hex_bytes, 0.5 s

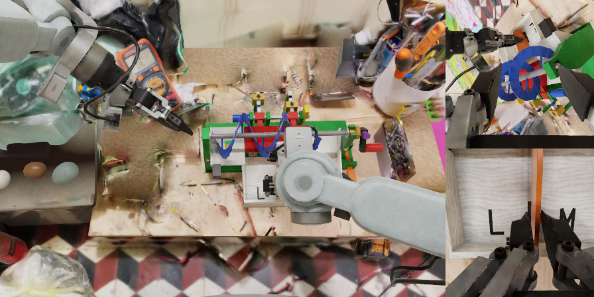R 120 802 304, 0 94 34, 100 0 2, 11. L -81 645 357, 71 65 -26, -47 72 51, 54. Camera 844, -1 90 44, 100 1 0

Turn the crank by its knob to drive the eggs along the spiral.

80080E711800800800DB69108D675571B77386951C
